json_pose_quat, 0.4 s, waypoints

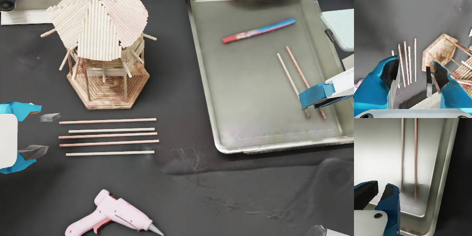R 277 -352 63, 25 18 -95, 13 -98 -15, 15. L 266 133 101, 42 -36 -84, 87 -11 48, 28. Camera 5 32 697, 39 -18 -90, -19 -98 11
{"right": {"position": [0.277, -0.352, 0.063], "rotation": [0.084, -0.986, -0.057, -0.132], "gripper": 0.015}, "left": {"position": [0.266, 0.133, 0.101], "rotation": [0.282, 0.743, 0.604, 0.051], "gripper": 0.028}}

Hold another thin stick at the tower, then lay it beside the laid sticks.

{"right": {"rotation": [0.083, -0.986, -0.056, -0.132]}, "left": {"position": [0.266, 0.143, 0.128], "rotation": [0.316, 0.741, 0.588, 0.077]}}
